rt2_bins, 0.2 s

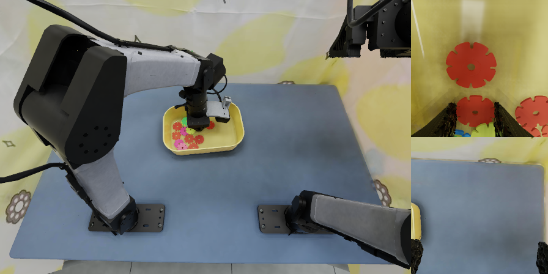R 277 -274 308, 50 0 -87, -1 -100 -1, 94. L 287 41 15, 0 0 -100, -100 -9 0, 33. Camera -13 7 538, 44 2 -90, 1 -100 -2

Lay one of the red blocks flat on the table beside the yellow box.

0 128 128 128 128 128 128 0 128 128 128 128 128 128 183
